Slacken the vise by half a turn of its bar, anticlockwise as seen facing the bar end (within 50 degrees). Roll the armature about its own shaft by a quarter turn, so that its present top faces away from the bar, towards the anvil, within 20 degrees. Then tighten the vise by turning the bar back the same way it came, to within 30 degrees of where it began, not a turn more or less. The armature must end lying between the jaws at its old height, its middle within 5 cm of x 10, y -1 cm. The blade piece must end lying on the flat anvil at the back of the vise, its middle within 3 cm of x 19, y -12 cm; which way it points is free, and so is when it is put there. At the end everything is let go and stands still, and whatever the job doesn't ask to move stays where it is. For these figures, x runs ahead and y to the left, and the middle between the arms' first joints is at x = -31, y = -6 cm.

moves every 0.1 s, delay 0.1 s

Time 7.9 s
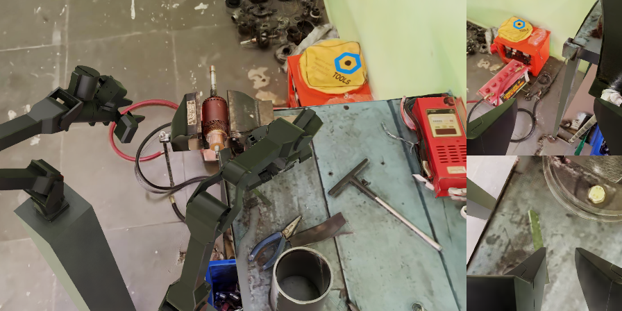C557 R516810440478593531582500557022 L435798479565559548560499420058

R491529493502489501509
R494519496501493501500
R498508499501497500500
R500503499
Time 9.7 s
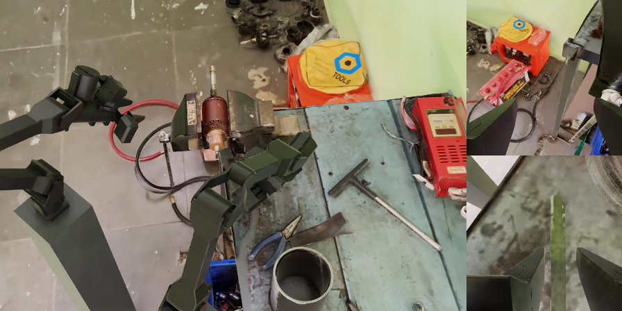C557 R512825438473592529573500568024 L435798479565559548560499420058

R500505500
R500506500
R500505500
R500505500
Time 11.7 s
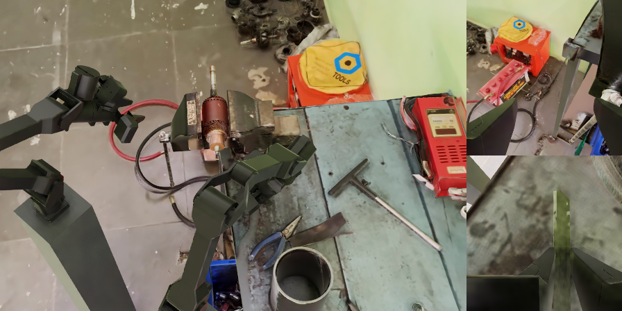C557 R512829438473591530573500568009 L435798479565559548560499420058

R500501500
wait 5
R500494500 L501504498501501500482
R500488498 L502510496501503499482
R504474501500504499492 L503518493501505499495
R507462505499508499492 L504522492502506499505
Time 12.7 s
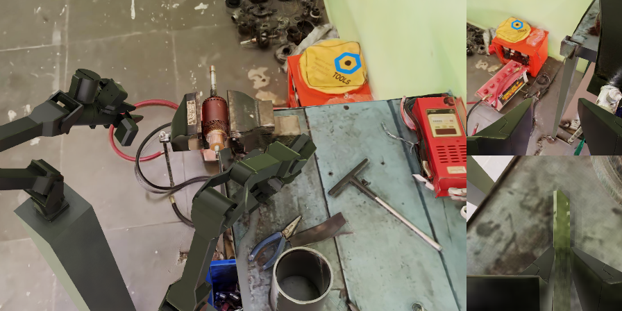C557 R512825437473592529574500568009 L435802477567558546558499418042

R510454508499512498492 L505522491502506498500
R510453509499514498492 L505522491502506498500
R510453511499515498492 L504520493502506498500
R511453511500515499492 L503518493502505499500
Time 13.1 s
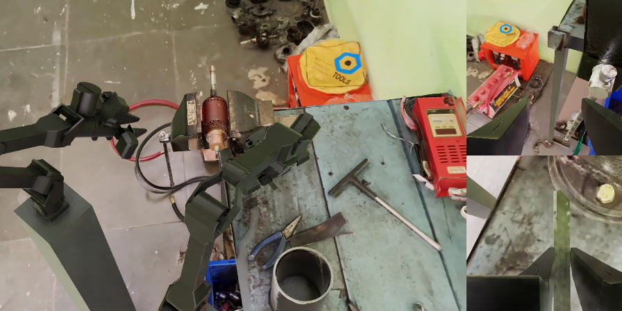C557 R516809441480593532584500554009 L437810474571556543551500414039

R509454514500516499492 L503516494502505499500
R509454517501517499492 L504515494502505499500
R506461526501517499492 L503515494502504499500
R503468533501517500492 L503514495501504499500
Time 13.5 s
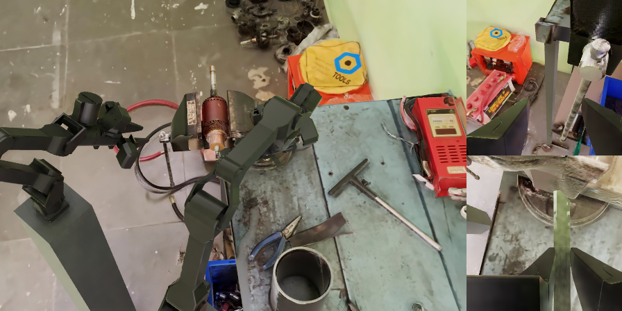C557 R520791447489593535594498534009 L438816472575553539546502411039

R499483541502515500492 L502512495501503499500
R495495545503512500492 L503511495501503499500
R493505545503509500492 L502511496501503499500
R493507543503509501492 L501510497501503500500
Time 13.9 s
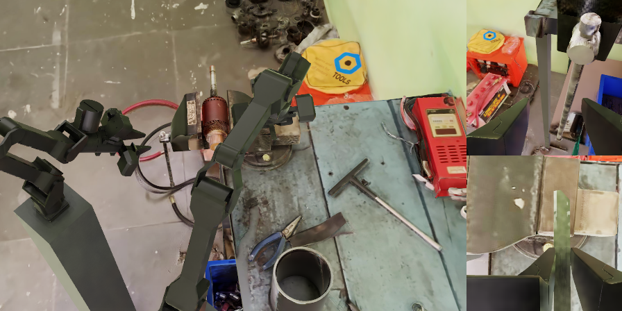C557 R518786464496592539599497516009 L439821470577552537542502409039

R495505531503507501492 L501507497
R497503520502504500492 L501504498
R500500509 L501502498
R500499503
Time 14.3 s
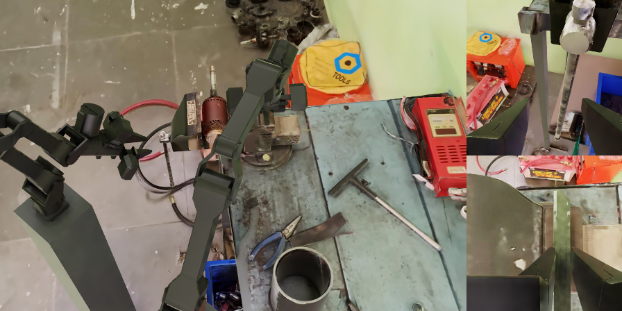C557 R516788475499591542600498508009 L440823469578551535539503408039

hold
hold
hold
hold
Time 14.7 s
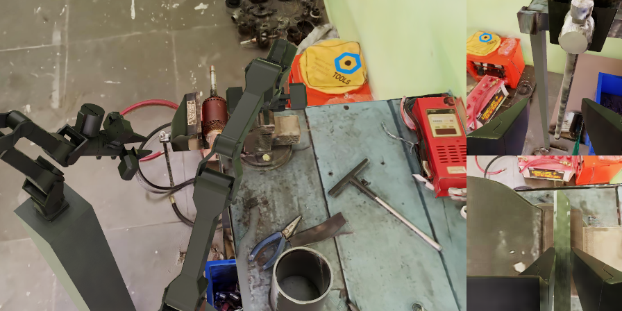C557 R516788475499591542600497508009 L440823469578551535539503408039

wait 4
R501500500 L502504500500501499500
R501502500 L504508500
R500503500 L508512499500502498500
R500506500499500501492 L510516499500503498500
R501506501 L513518499500503498500
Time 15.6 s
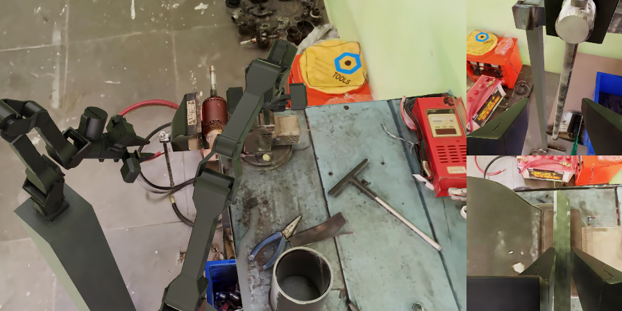C557 R516789475499591542600497508009 L442828469580550533537502407039

R502506501 L515518500500503497500
R502506501498500500492 L517517502499503497500
R501506500 L518517505499502498500
R500505500 L517513505
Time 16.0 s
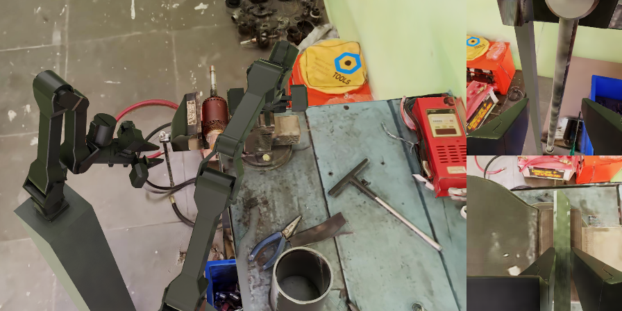C557 R517791475499591541600498507009 L448835469583548530534500406039

R500505500 L515509505
R501503500 L509506504
R500502501 L506503503
R500501500499500501516 L503501501500501500479
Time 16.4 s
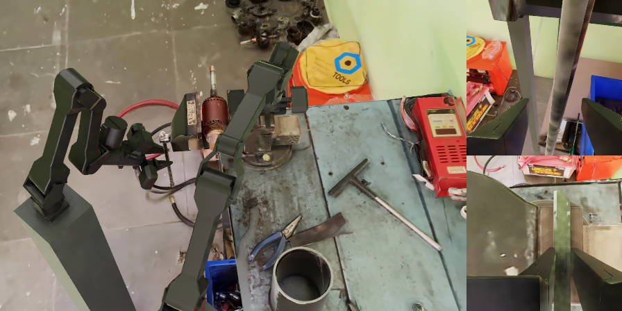C557 R517792475499592540600498507009 L452839470583548529533500406039

R500500500500500501516 L502500501500501500479
R500501500500500500515 L501500501500500500491
hold
hold
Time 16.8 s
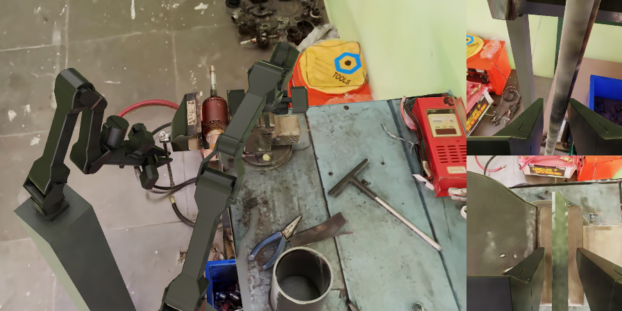C557 R517793475499592540600498507024 L453839471583548529533499406018

hold
hold
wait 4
R500490495 L500500496495499499500
R499480490 L500500492490498499500
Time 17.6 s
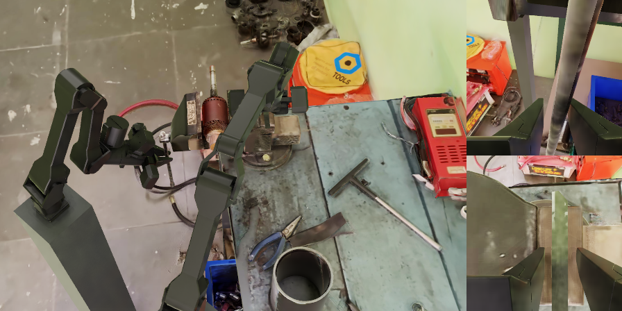C557 R517792475499592540600498507024 L453839471583548529533499406018

R494479487505501500507 L502500484479495498500
R489485486510501499507 L503499478472492496500
R485491486513502499506 L504496473467491495500
R482493486513502499500 L503494472466491496500
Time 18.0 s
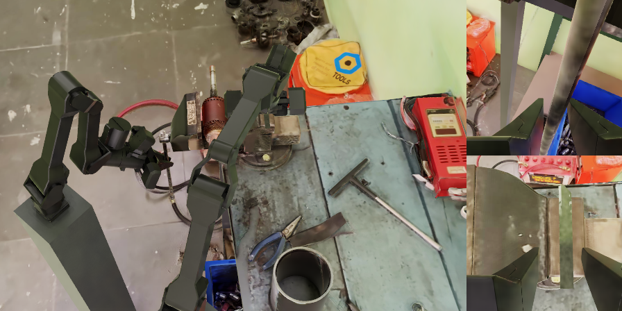C557 R514785470500588547600497506032 L454838465582552522542471414018

R479494485515501499505 L503489474467490496500
R478495483516501499500 L503486475468490495500
R475495482518501500506 L502484479471490495500
R474496481520500500500 L502483482474491496500
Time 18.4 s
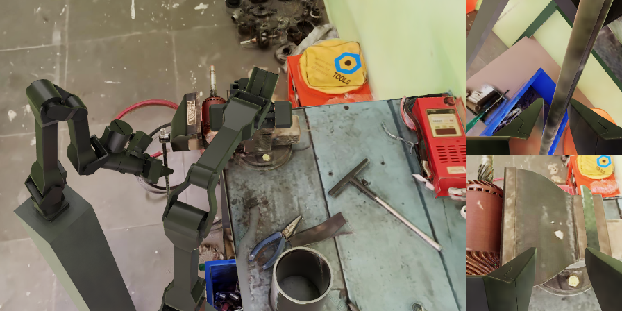C557 R506783463501576565600495503037 L455834455583555513551435444018

R473499480521500501507 L502480485475491496500
R473499480522499501505 L501478487475490494500
R476502480521499502508 L500477490477489494500
R479505480521499501500 L500477493479489494500
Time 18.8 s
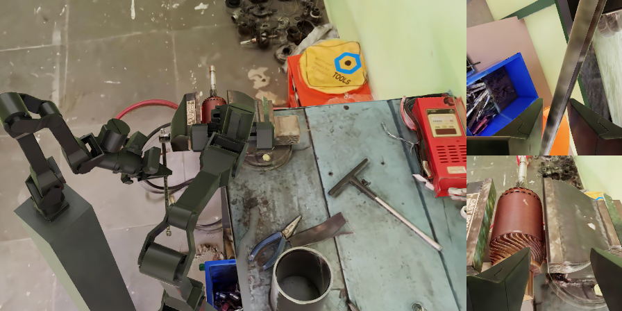C557 R496782455500554584600497502045 L455827449585553507553418478018

R483508482519499501506 L500476496480489494500
R486511483518499501500 L499475498479489493500
R490512486516499501505 L499473501477487492500
R494514488514500501500 L499471503475486492500
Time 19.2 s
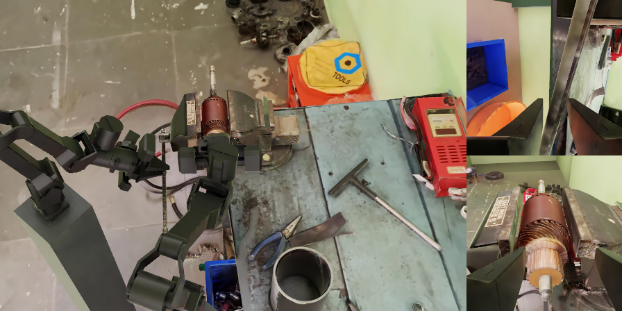C557 R489786447498531595600498503052 L454819447587548507547413511019

R497514489512500501505 L498470506473484491500
R497515490511500501500 L498470509471483490500
R498513492510500501500 L497472513471482490500
R498512492509500500500 L497473516471482491500
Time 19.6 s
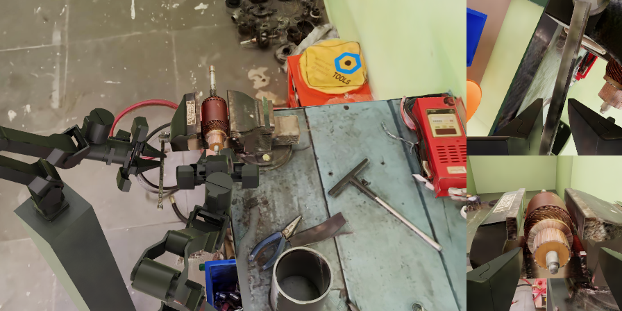C557 R488792443498514599600499502057 L454809449590541511530421553019

R499510493507500500500 L498476517471482492500
R499510494506499500500 L498479519470482492500
R499507496505499500500 L499483520470482492500
R499504497503500500500 L499485521470482492500
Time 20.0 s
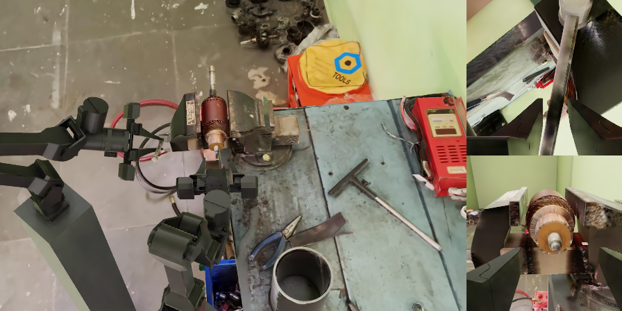C557 R488796441497504600600499503057 L453800456591538519504448585019

R499502499 L499488523471482492500
L498490523471482492500
L498494521473484492500
L498496520476485493500
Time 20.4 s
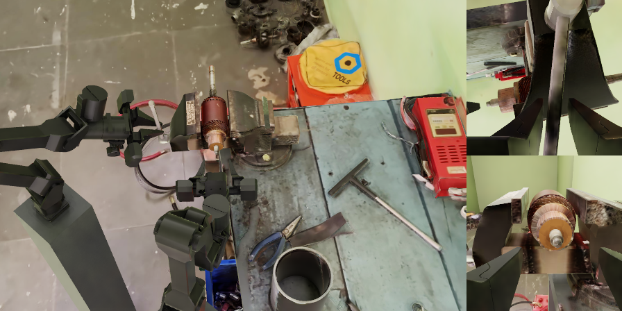C557 R487797440497503600600499503057 L452796465589537527476487596019

L499498514484490495500
L499499509490494497500
L499500504496497499500
L500500502
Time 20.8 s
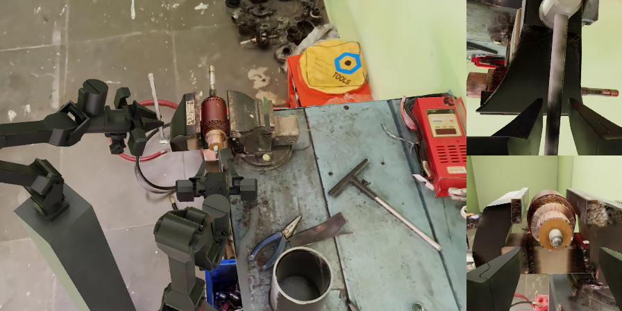C557 R487797440497503600600499503057 L452795470587538531463508593019

hold
hold
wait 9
R499501504501499500500
R500501509
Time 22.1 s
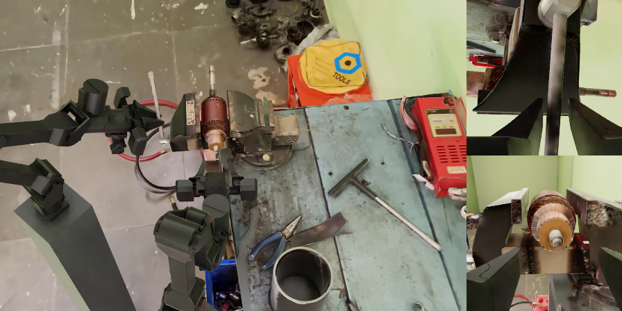C557 R487797441497502600600499503057 L452795470587538532462508592019

R500500517501498500500
R499500521501497500500
R498500522501497500500
R498500521500497500500
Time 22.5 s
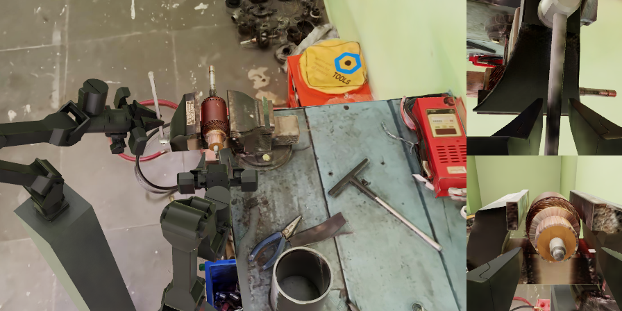C557 R487797447494501600600499506057 L452795470587538532462508592019

R499500516500498500496
R499500510
R499500505500499500460
R499500502500499500460
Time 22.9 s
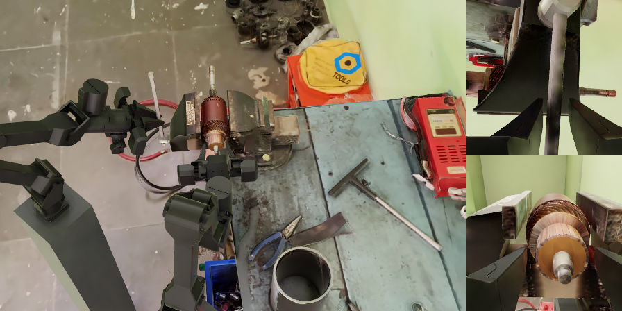C557 R486797452492501600600499508045 L452795470587538532462508592019

R500500500500500500462
R501500500500501500468
R500501500500500500468
R500500500500500500468
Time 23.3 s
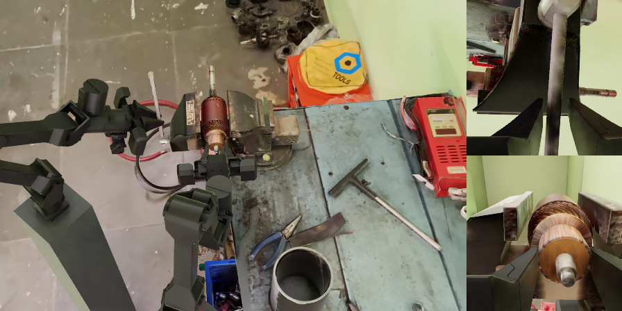C557 R486797453491501600600499509033 L452795470587538532462508592019

hold
hold
hold
hold
